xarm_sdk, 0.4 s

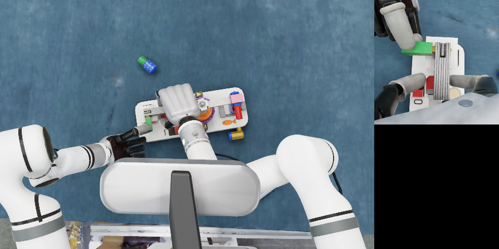R 383 108 124, -10 50 -86, 98 20 0, 28, tips -1 93 125, -16 118 151, -14 79 81, -30 80 71, -46 83 61. L 343 139 128, 65 -76 2, 1 -1 -100, 13, tips -2 94 118, 21 109 144, 18 80 82, 34 81 71, 54 79 71. Camera 199 41 1120, 15 0 -99, 1 -100 0
right.set_servo_cartesian([382.6, 108.0, 123.7, 179.9, -30.5, 101.7])
right.set_gripper_position(247)
right.move_thumb(-1.5, 93.4, 125.5)
right.move_index(-16.1, 118.5, 151.1)
right.move_middle(-13.9, 79.2, 80.8)
right.move_ring(-30.3, 79.7, 70.6)
right.move_little(-45.9, 83.1, 61.0)
left.set_servo_cartesian([343.1, 139.3, 128.0, -88.9, 0.2, -139.3])
left.set_gripper_position(112)
left.move_thumb(-1.7, 93.9, 117.9)
left.move_index(20.5, 109.2, 143.8)
left.move_middle(18.0, 79.6, 81.5)
left.move_ring(33.5, 80.8, 70.6)
left.move_little(54.3, 79.0, 70.8)

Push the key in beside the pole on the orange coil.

right.set_gripper_position(292)
right.move_thumb(-1.4, 93.7, 124.9)
right.move_index(-16.1, 118.0, 150.9)
right.move_little(-45.9, 83.1, 61.1)
left.set_servo_cartesian([343.4, 139.1, 128.1, -88.9, 0.2, -139.4])
left.set_gripper_position(280)
left.move_thumb(-0.6, 91.5, 122.4)
left.move_index(20.5, 115.1, 146.2)
